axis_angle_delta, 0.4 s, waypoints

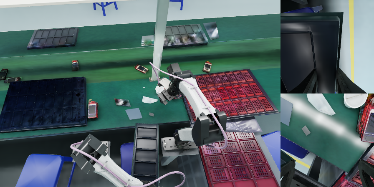R 231 -202 186, 16 13 -98, 56 -83 -2, 90. L -231 -31 82, 0 -1 -100, -99 12 0, 26. Camera -197 -23 938, 53 -2 -85, -6 -100 -1

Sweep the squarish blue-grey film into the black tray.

right position: -1.2 3.0 -4.4; rotation: -0.16 0.36 0.92 12.9
left position: -1.5 -0.3 -6.5; rotation: 0.17 0.48 0.86 0.8; gripper: 0.0
